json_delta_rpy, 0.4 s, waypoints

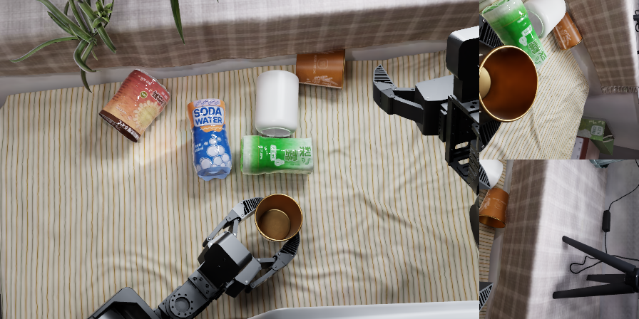R 476 -228 238, 80 12 -59, 16 -99 1, 94. L 296 -33 78, 56 -70 -43, -79 -61 -3, 65. Camera 138 44 1011, 27 -3 -96, -10 -100 0

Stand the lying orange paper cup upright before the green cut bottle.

{"left": {"position": {"x": -0.1, "y": -4.1, "z": -12.6}, "rotation": {"roll": -1.5, "pitch": -0.6, "yaw": 0.4}, "grip": 0.65}}
